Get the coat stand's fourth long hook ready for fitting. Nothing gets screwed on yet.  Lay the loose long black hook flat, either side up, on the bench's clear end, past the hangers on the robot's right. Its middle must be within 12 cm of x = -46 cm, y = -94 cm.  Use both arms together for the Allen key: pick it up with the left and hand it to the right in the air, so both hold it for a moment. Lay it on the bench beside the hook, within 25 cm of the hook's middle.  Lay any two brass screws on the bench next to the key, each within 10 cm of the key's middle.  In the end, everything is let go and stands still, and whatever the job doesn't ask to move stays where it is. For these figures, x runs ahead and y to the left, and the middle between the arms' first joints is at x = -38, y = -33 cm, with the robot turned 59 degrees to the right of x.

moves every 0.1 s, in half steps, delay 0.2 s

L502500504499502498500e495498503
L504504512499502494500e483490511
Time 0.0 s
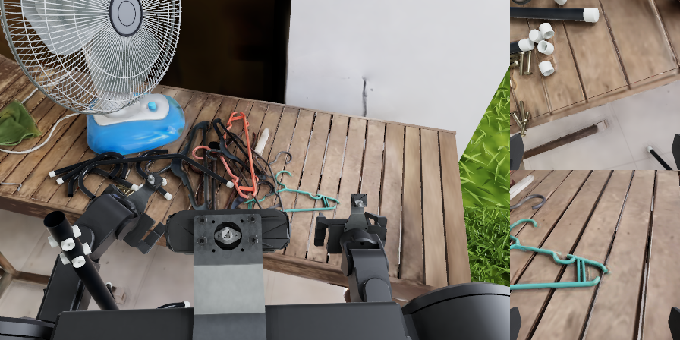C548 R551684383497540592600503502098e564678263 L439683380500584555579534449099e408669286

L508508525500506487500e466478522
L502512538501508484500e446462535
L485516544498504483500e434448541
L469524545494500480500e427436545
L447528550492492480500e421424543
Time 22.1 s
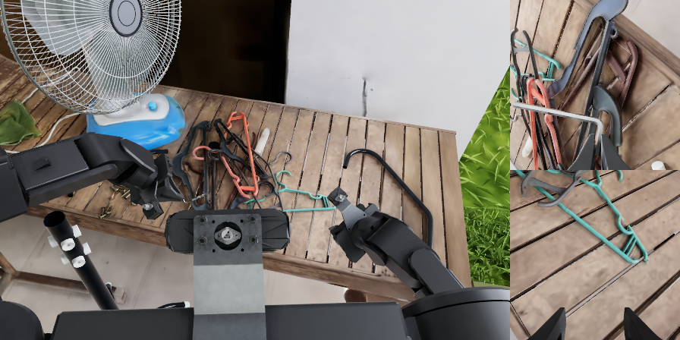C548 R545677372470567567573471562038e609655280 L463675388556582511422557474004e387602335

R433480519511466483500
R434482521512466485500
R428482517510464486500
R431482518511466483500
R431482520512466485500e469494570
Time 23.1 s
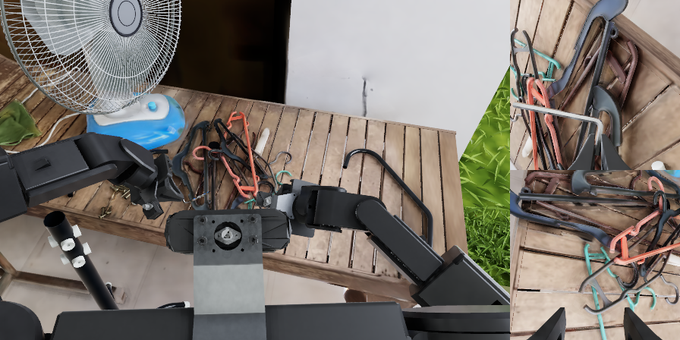C548 R511670378449567553514445582038e600651312 L463675388556582511422557474004e387602335

R439492530513468482500
R435494532511466483500
R442498531510468484500
R466498527507482487500
R476500524506486490500
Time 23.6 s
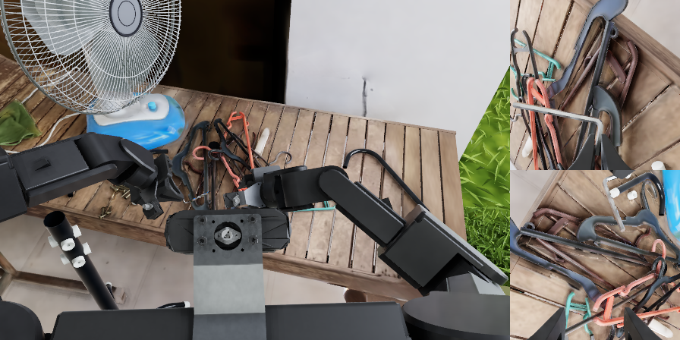C548 R495668383442570542481438576038e590645329 L463675388556582511422557474004e387602335

R476504519506482490500
R473500521506484490500
R476496519507488492500
R485500515505490493500
R490502512505492493500
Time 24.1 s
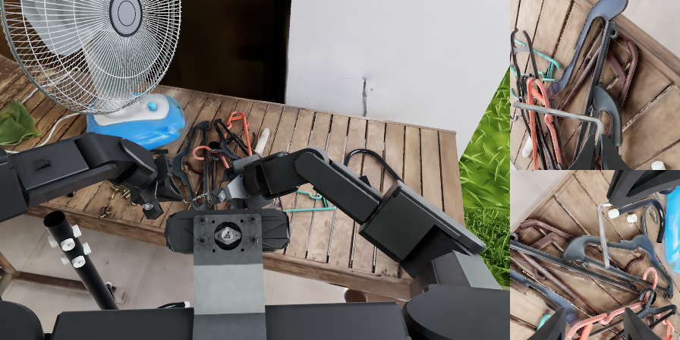C548 R487668387441571537467436570038e583639338 L463675388556582511422557474004e387602335

R490498514505494493500
R487496514503492494500
R487496514505492493500
R492498515505494493500
R496498509504496495500
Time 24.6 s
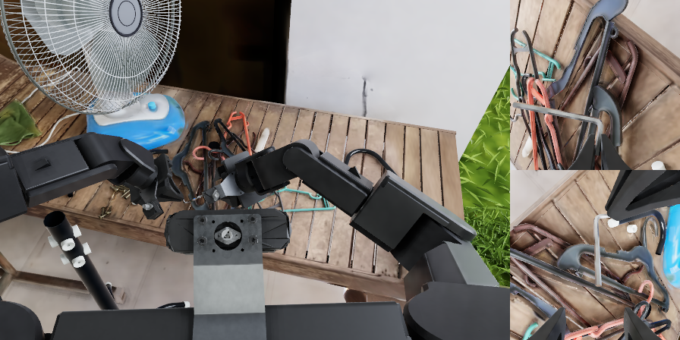C548 R483668389441573534459436566038e580636342 L463675388556582511422557474004e387602335

R499498507
R501496506
R503496505
R503496505
R503496505
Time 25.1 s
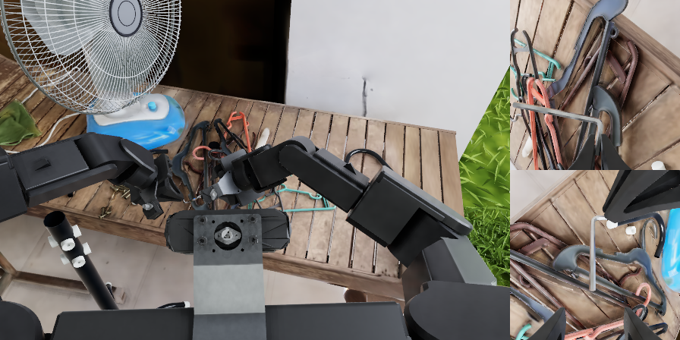C548 R482669390441573533458437565038e579635343 L463675388556582511422557474004e387602335

R502498504
hold
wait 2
R496504500
R487508498
R480512492
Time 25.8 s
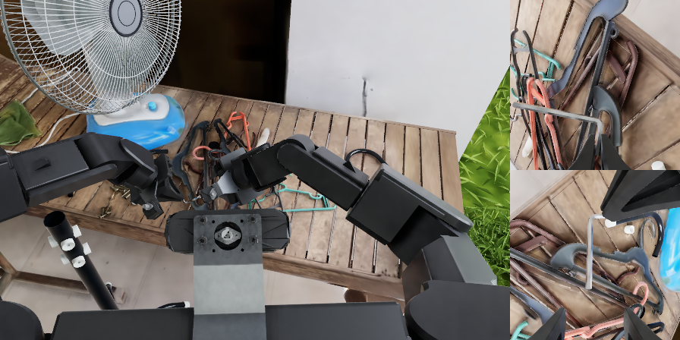C548 R482668390442574534457436564038e578634344 L463675388556582511422557474004e387602335

R474514489
R481512490
R486514491
R486516491
R483518489
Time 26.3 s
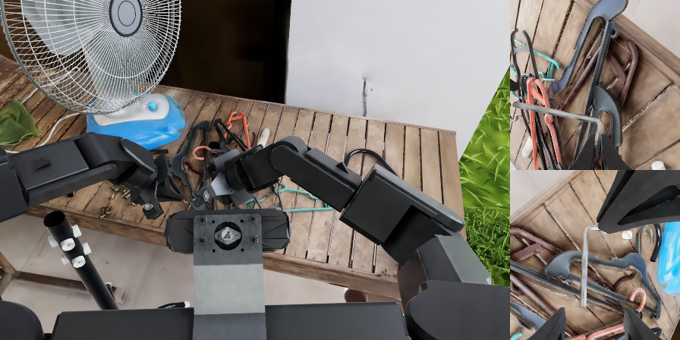C548 R479669390442573535457435563038e576635345 L463675388556582511422557474004e387602335

R481518485
R483522484
R486522487
R489518488
R492514489
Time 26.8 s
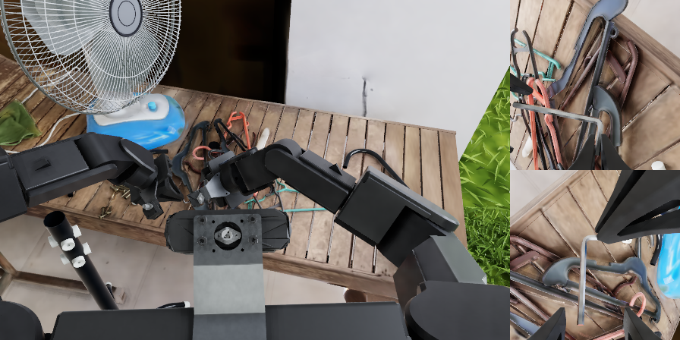C548 R477670390442573535457435563038e574635345 L463675388556582511422557474004e387602335

R494512489
R494512489
R494512489
R494512489
R496508493
R498502496
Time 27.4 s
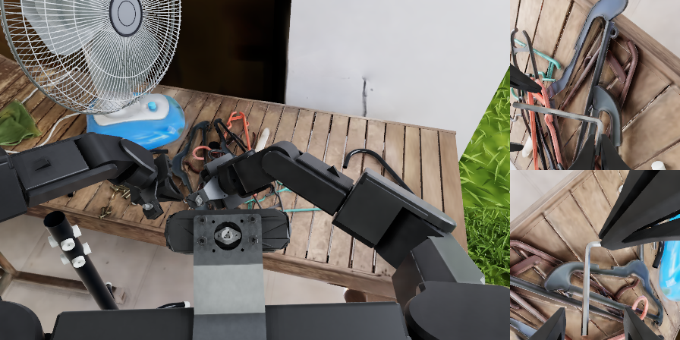C548 R476671389442573535457436563038e573636345 L463675388556582511422557474004e387602335

hold
hold
hold
R499500498501502502461
R500500500501502502461
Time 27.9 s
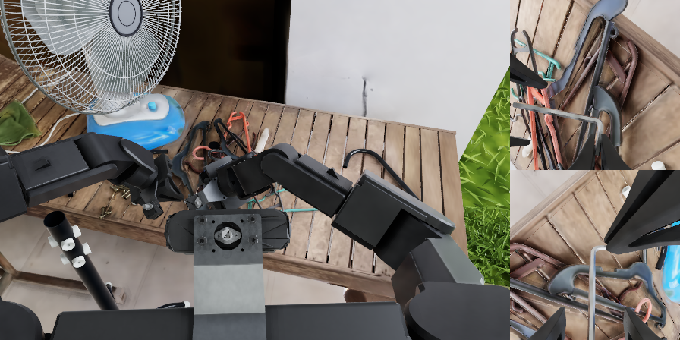C548 R476672388442574534457436563038e573637344 L463675388556582511422557474004e387602335

R499498498500500500475
R501494502502500499495
R501494502
R500494500
R500496500
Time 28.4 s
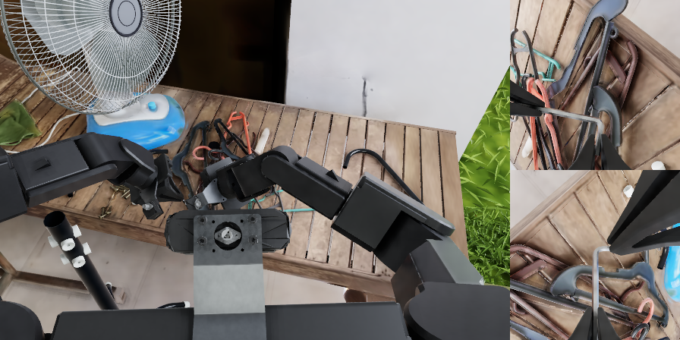C548 R475673388442574535457436564003e573638344 L463675388556582511422557474004e387602335

hold
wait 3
L500500500500500500514
L500500500500500500512
L500500500500500500510
R502502504
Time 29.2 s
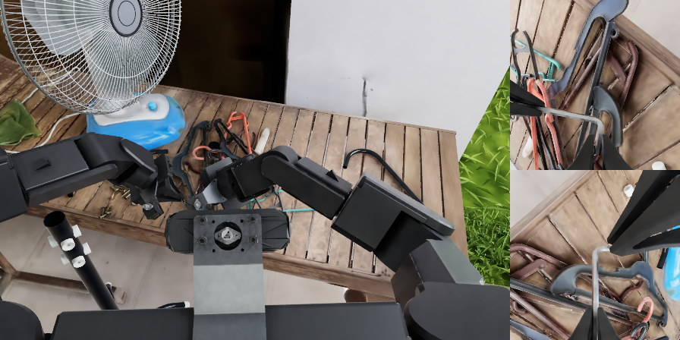C548 R475673388442574535457436563003e573638344 L463675388556582511422557475010e387602335

R502502504
R502502504
R502502504 L488474499
L478448496
L475458500498492496500
L476486501494482492500
R527502486493506504496 L476512497486474490500
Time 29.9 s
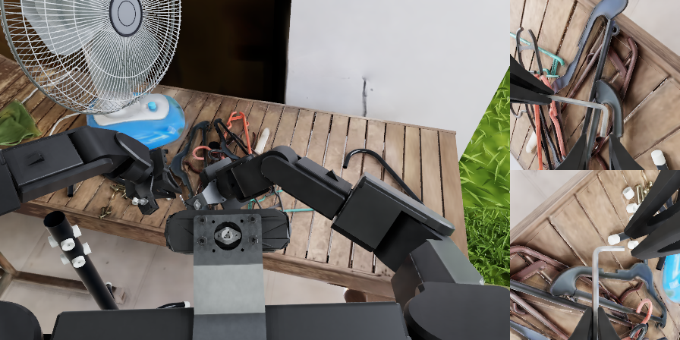C548 R475673388442574535457436563003e574638343 L460668389556582513423557473015e385599334

R552502470488510506496 L469522496482468487500
R549500477491508505496 L470524498487478493500
R557506484491508505496 L471522497490482494500
R558496486487510509496 L479518499489480492500
R576500481486512507496 L473522496486478491500
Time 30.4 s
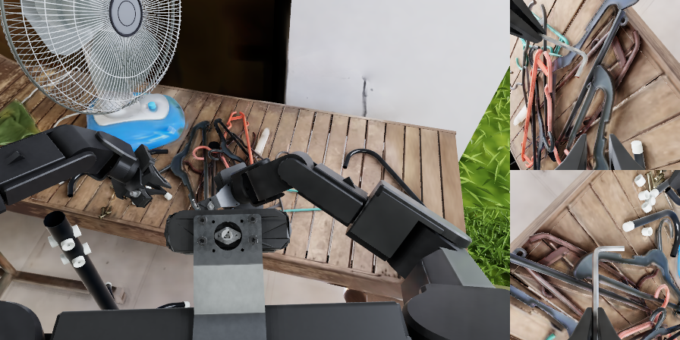C548 R483673385442574533462439570003e580640339 L456668389560579516433560456015e381600330

R564506493492512502496 L475522495490484494500
R556504500491510505496 L478518496490484494500
R556500504487508509496 L478518496487480493500
R579506513486512507496 L472522499487476493500
R568512514490512503496 L476522497490482494500
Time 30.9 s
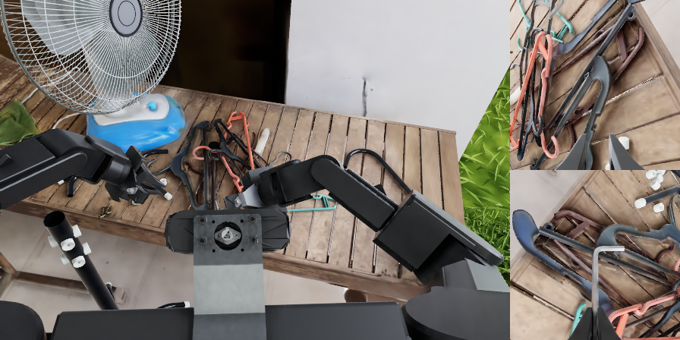C548 R496673382438573529472446579003e591640332 L453669390562576520445560442015e379602327

R561514513490512503496 L477522494490484494500
R561510509485512506496 L478520496486480491500
R581512516485514506496 L471520497486478491500
R571514519489514501496 L473520496491484496500
R566514515489512501496 L475520495490484494500
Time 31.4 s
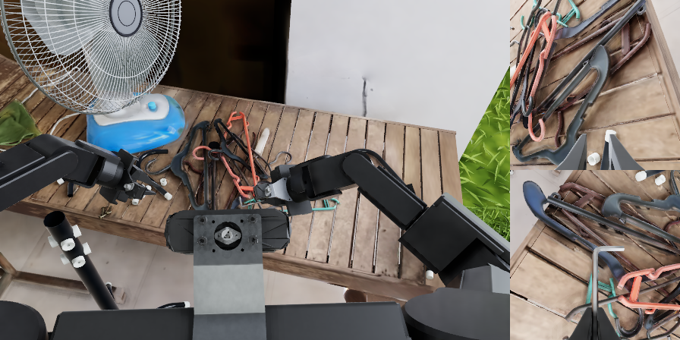C548 R510674385437573526481452586003e599638328 L449671391563574524457559432015e377604324

R564510510486510507496 L478520496486480491500
R583512516483516507496 L470524495487476493500
R572516517488514499496 L475520495491482496500
R564514514489512501496 L476520492490484494500
R563510512488512506496 L478518496488480490500
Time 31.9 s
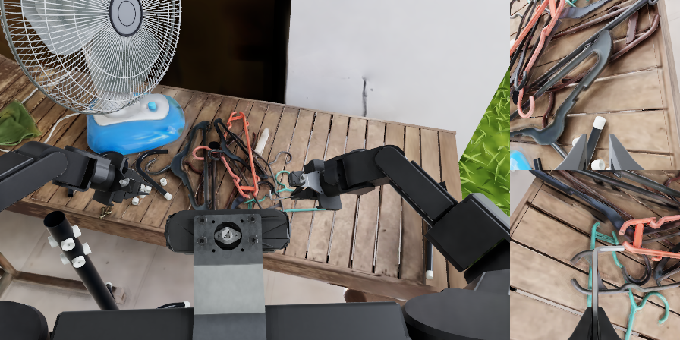C548 R526676388437573524491461592003e607634324 L445673392563572529471556422015e375606322

R582510518485516506496 L470524495486478491500
R572510517489514501496 L472522494488484495500
R566508515488512504496 L476520497491484496500
R566506513486512507496 L477518499489478492500
R585510521485516506496 L472524494486476491500
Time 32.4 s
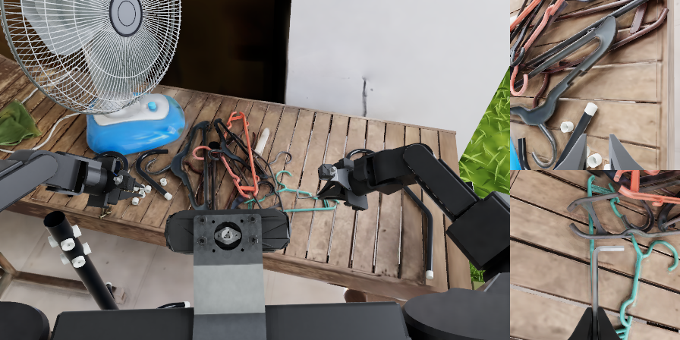C548 R539679390435573522500471596003e611631321 L441674393563571533485552416015e374607319

R570500522492514502496 L474524493488484495500
R566508518492514502496 L476522497490482494500
R562518506489512506496 L476520501489476492500
R573526505488516502496 L472526494487478493500
R578532498486516503496 L469528496486476491500
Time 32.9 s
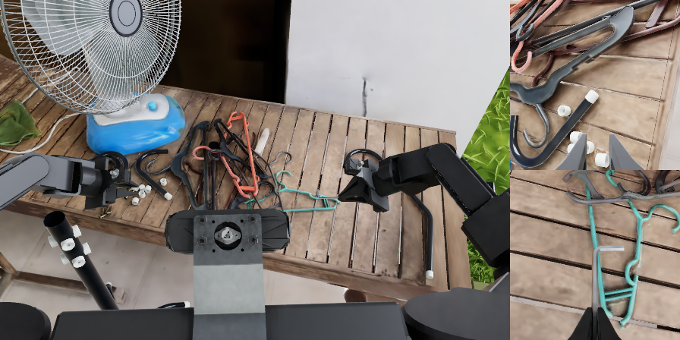C548 R552682392432571518509483598003e614628319 L437675394562569538503546411015e373609317

R570540488485516506496 L469526501486472490500
R561542486486514503496 L472528499486476491500
R557548479486512503496 L470530498486474491500
R556556478485512501496 L467530501483468489500
R542558480487508498496 L463536503482466487500
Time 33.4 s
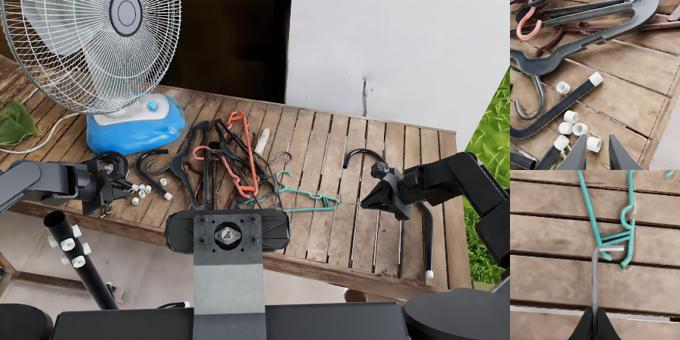C548 R566689391429568519521494598003e615627318 L433678396559568544527536410015e372612314

R524552485492504497496 L464538505483466489500
R507530492 L469540505481466490500
R499516494 L475538504482466487500
R494506497 L479538507484468486500
R495506496 L487540505484472486500
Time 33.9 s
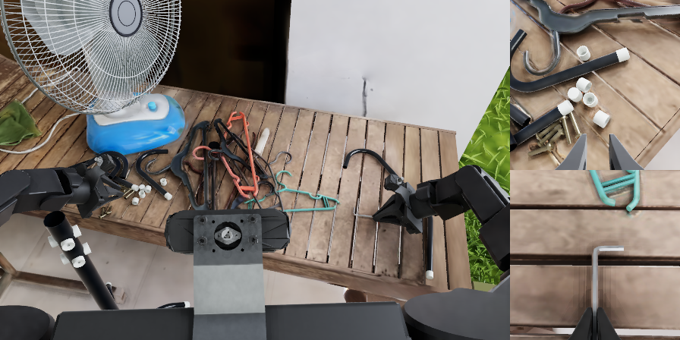C548 R573697389430569518525500597003e615628318 L425683399552568551553521418015e372615313

R495506496 L494534501486480491500
R497506495500498500523e503492505 L493530499490484494500
R495506496500498500523e503490505 L495526498491484491500
R501506493498498496519 L495528498489484492500
R501504493 L496528497489486492500
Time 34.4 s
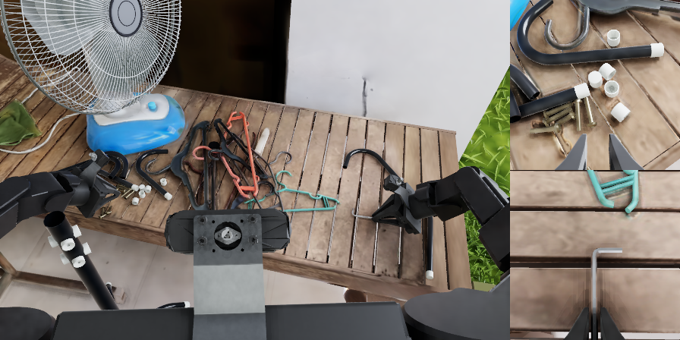C548 R573698389430568519525499597014e615628319 L422687402547569555570510429015e373619312

R501504493 L498524496493490495500
R501504493 L495524496493490495500
R501504493 L495528496492486493500
R499504494 L497524495493490495500
R498504492 L505522488494498497500
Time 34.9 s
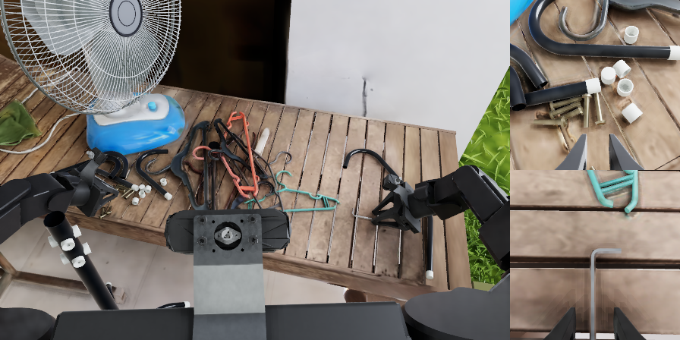C548 R572698390430569519525498597025e615627319 L420689404544570557577504436015e374620313

R499504494 L503516489
R500504496 L503516492
R501504497 L504516491
R501504497 L503516492
R501504497 L504512491
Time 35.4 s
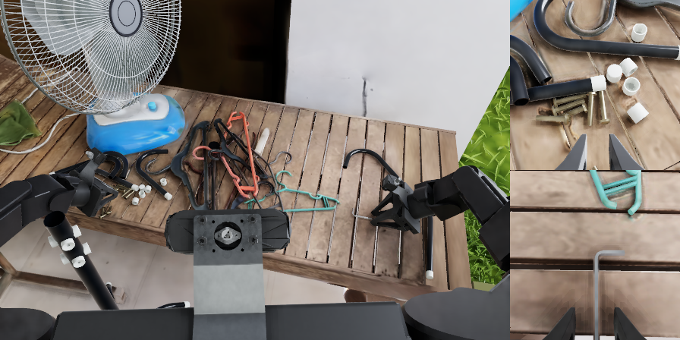C548 R572698389430569519525499597025e615627319 L420690404543570557579502438015e375621313

R501504497 L500508496
R501504497
R501504497
R501504497
R501504497
R504474495 L510504506500494500500
R506444495 L518508513500490500500
R509446504 L523504506
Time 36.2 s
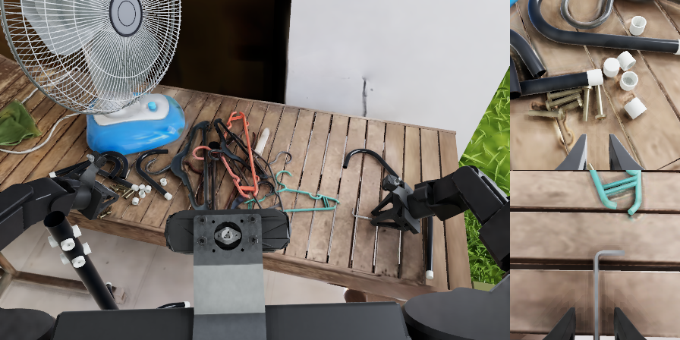C548 R572698388430570518524500597025e615627319 L419692404542571557580501440015e375622312

R486442521513496504500 L525500505501500497500
R453446518515492503500 L517500507502496499500
R434438516518490504500 L521502509502494499500
R430448512519488506514 L522504504
R427458511519488506514 L519502501
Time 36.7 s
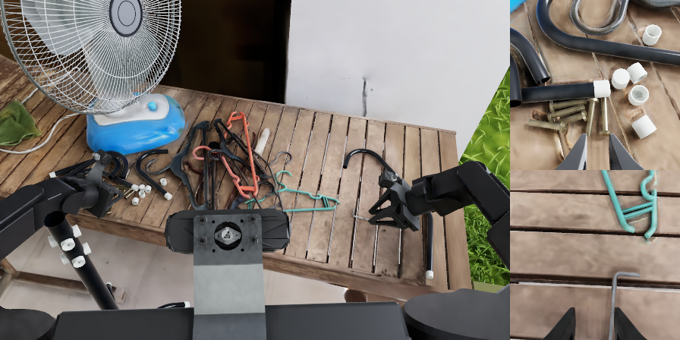C548 R567691386430570515520499598025e618626316 L422694406538571560584501445015e377625314

R422462511518488504509 L508502503500500500500
R438466512513492504500 L505502502
R437464513513492507500 L504502500
R439464514516492505500 L502506499
R422460514519488506500 L500508500
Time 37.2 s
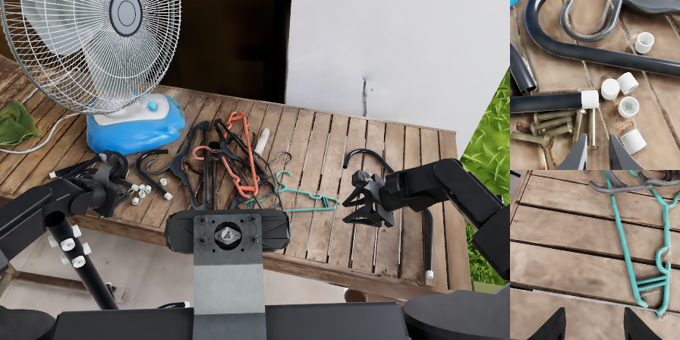C548 R552686385428568515511490599038e616628316 L425694407539570560584500446015e379626315

R440466511514490506500 L499508498
R443468512513492504500 L499506498
R442468514515492503500 L499508498
R422462511516488505500 L499510498
R438466512513492504500 L499510498
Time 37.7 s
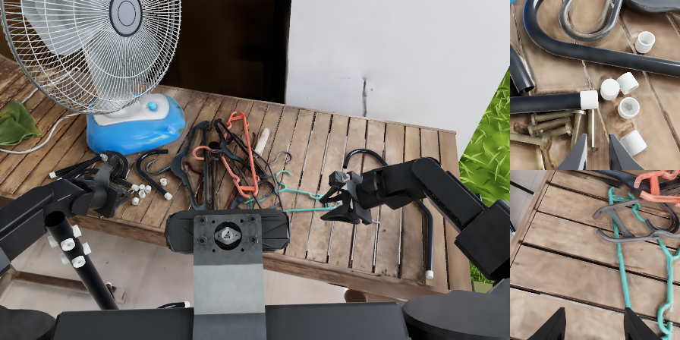C548 R538682384426566515503481598038e612632318 L425695407539570560584500446015e379627315

R444464514515492503500 L498510496
R442466514517492502500 L499508498
R423464513516488505500 L499510498
R438466510513490504500 L501508497
R441464517515492503500 L498510496
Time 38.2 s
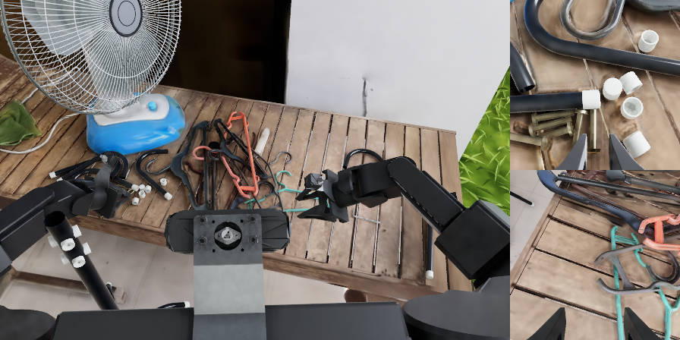C548 R524680384424563514496474596038e608635321 L425696408539570560584499446015e379627315

R440464523517490502500 L498512496
R422464523518488504500 L498512496
R436464520514492506500 L500512496
R447470519513492504500 L500508496
R452476525514492502500 L498508496
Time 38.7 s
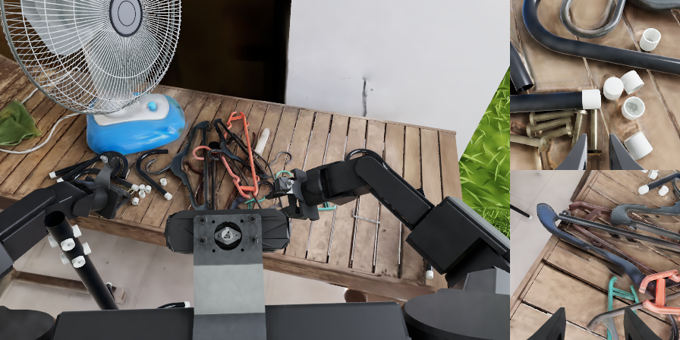C548 R508678383421561512488466593038e600638327 L425697408539570560584499447015e380628315

R441472526513492504500 L498506496
R445472524513494504500 L498506496
R468478526510498502500 L501504497
R480480526507498501500
R479478529510498502500
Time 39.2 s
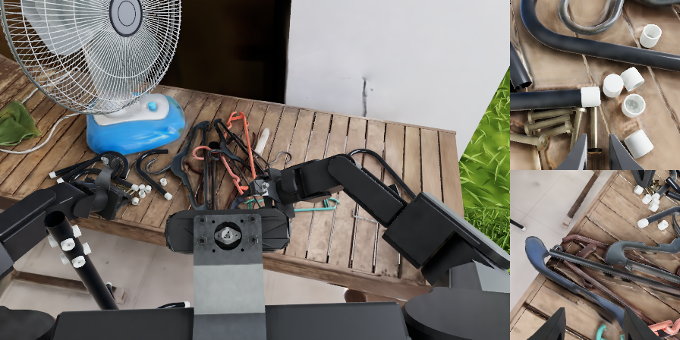C548 R496677383420559510481459589038e592640332 L425698407538570560584500446015e380628315

R478478527510500502500
R481478524508500503500
R483480524507500501500
R484480526507500501500
R483478527508500503500
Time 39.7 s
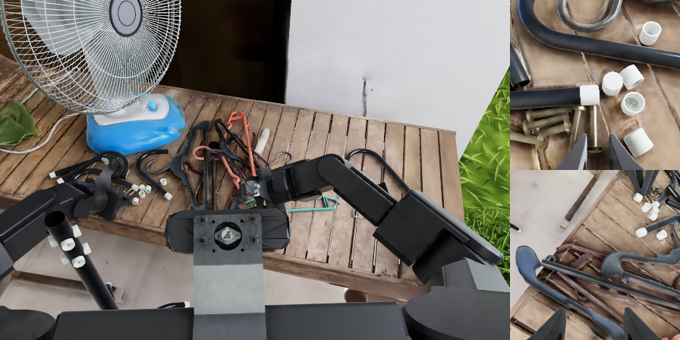C548 R492678384419558510479457588038e589640334 L425698407538570560584500446015e380628316

R488478524505500502500
R494478523
R497476524505502502500
R499476523505502502500
R498478522505502502500
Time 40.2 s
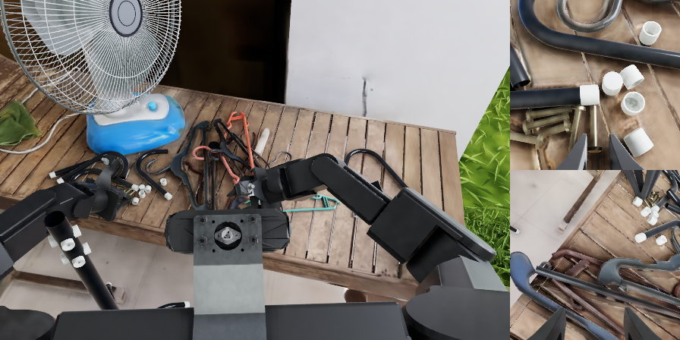C548 R490678385419558510479456587038e587640335 L425698407538570560584500446015e380628316

R499480519
R498488510
R501496506
R500496504
R500496504
